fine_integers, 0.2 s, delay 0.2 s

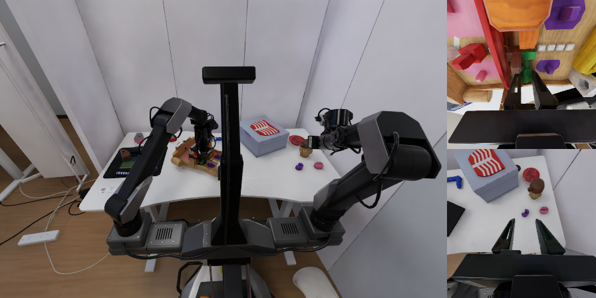R 247 -367 221, 76 -9 -64, -13 -99 -1, 41. L 355 108 46, -3 0 -100, -51 -86 1, 19. Camera -367 25 673, 79 -2 -61, -3 -100 0
24697,-36736,22064,28015,-1813,13045,4055,35519,10816,4567,30277,-8240,-493,1932

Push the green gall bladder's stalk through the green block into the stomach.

24696,-36738,22063,28014,-1814,13045,3944,36792,10200,4127,30258,-8299,-370,760
